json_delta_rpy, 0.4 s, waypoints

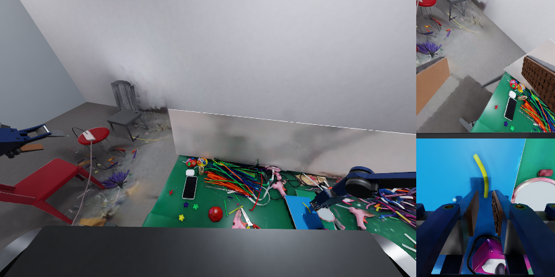R 292 -569 69, -1 0 -100, 8 -100 0, 15. L 336 525 511, 77 1 -64, 34 -85 41, 75. Base. Camera 16 -1 822, 74 0 -68, 1 -100 1

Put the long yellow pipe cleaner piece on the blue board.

{"right": {"position": {"x": 1.0, "y": -0.5, "z": 29.0}, "rotation": {"roll": 0.0, "pitch": 0.1, "yaw": -0.2}, "grip": 0.31}, "left": {"position": {"x": 0.0, "y": -0.2, "z": 0.0}, "rotation": {"roll": 0.0, "pitch": -0.1, "yaw": 0.0}}}
